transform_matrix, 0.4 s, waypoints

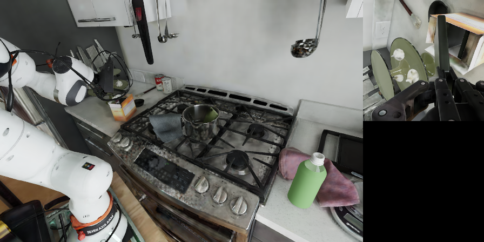R 296 478 231, 49 62 -61, -46 -42 -79, 8. Camera 53 -485 583, 49 67 -56, 76 -64 -10
matrix: 0.741 -0.456 0.492 0.296 -0.667 -0.418 0.617 0.478 -0.076 -0.786 -0.614 0.231; gripper: 0.008

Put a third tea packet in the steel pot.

matrix: 0.526 -0.742 0.417 0.374 -0.785 -0.234 0.574 0.352 -0.328 -0.629 -0.705 0.277; gripper: 0.009
